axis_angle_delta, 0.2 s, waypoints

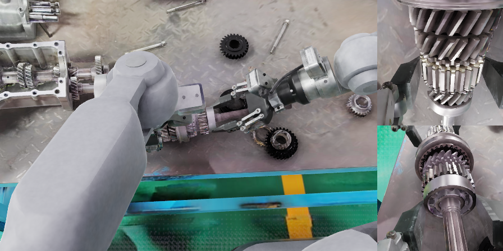R 329 315 49, -6 84 -53, 100 7 0, 52. L 319 450 30, 26 4 -96, -96 -11 -26, 56. Camera 10 389 710, 42 -2 -91, -5 -100 0

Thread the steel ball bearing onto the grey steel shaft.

right position: 0.0 0.3 -0.2; rotation: -0.98 -0.16 0.11 1.1; gripper: 1.1
left position: -0.1 -0.2 -0.1; rotation: -0.41 0.89 -0.20 0.4; gripper: 1.6
